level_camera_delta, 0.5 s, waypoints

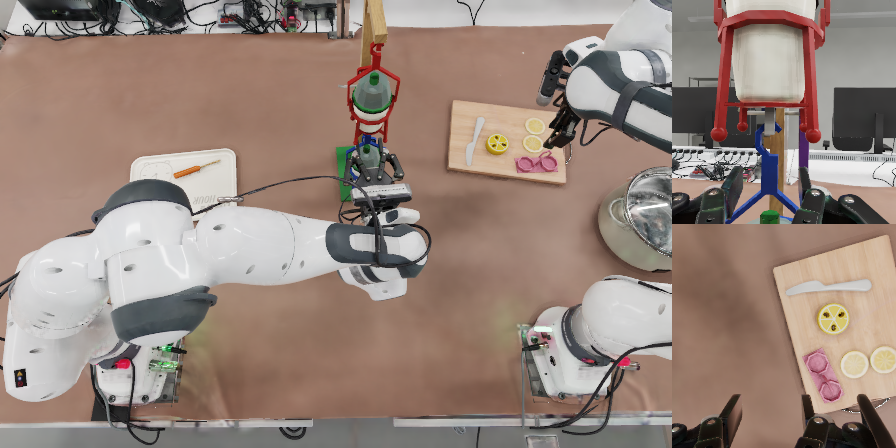R 481 778 509, -1 100 0, 39 0 92, 50. L 68 799 500, -11 -14 98, 99 -1 11, 46. Camera 1045, -1 93 36, 100 1 0

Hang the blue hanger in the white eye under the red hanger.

R500500500500500500499 L504497449500499500501
